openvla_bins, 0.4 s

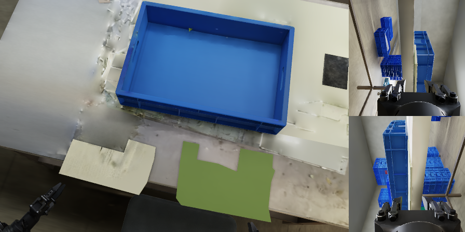R 258 370 1076, -33 -89 32, 1 34 94, 46. L -397 246 1117, 63 -73 26, 0 -34 -94, 43. Camera 1137, 0 -33 -94

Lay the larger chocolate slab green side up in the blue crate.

124 109 135 129 127 126 73 167 143 123 128 128 128 125
